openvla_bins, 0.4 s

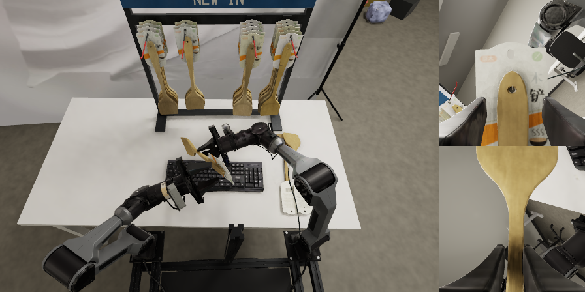R -63 22 879, -93 30 22, 37 84 40, 15. L -23 82 710, 93 -36 -11, 37 84 39, 50. Camera 1016, 0 -51 -86

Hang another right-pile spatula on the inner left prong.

128 128 128 128 128 128 0 135 124 130 128 128 128 128
